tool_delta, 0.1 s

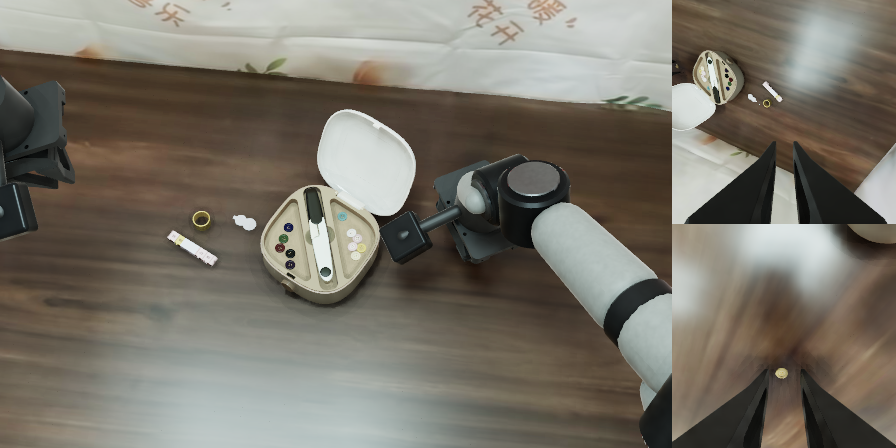R 152 1103 488, 0 100 0, -39 0 92, 28. L -259 887 462, 29 96 -3, -95 28 -16, 15. Camera 1118, 0 91 42, 100 0 0

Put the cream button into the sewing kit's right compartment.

R499498505500500501499 L500500500500500500501
